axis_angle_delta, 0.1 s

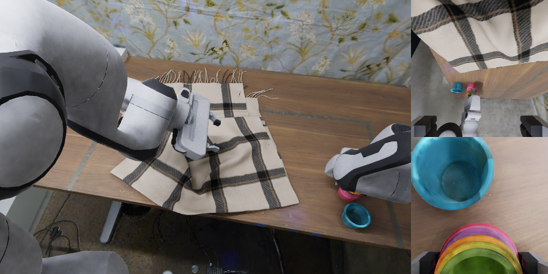R 439 -397 51, 0 0 -100, 26 97 0, 70. L 450 44 216, 7 -85 -53, 100 9 0, 78. Camera -6 -2 807, 60 10 -80, 17 -99 0

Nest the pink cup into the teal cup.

right position: 0.0 0.0 2.0; rotation: 0.03 1.00 0.00 0.5; gripper: 6.6
left position: 0.0 0.0 0.0; rotation: 0.81 0.41 -0.41 0.1; gripper: 7.8
